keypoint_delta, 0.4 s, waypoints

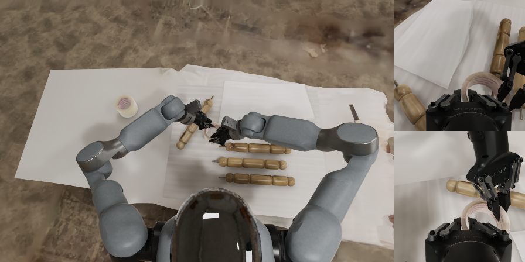R -7 1154 464, -55 82 16, 28 0 96, 16. L 7 1156 541, 56 82 14, 24 0 -97, 15. Camera 1277, -6 91 40, 100 6 0

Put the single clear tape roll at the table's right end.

R501501500507501514498501484 L500500500507501470493500529
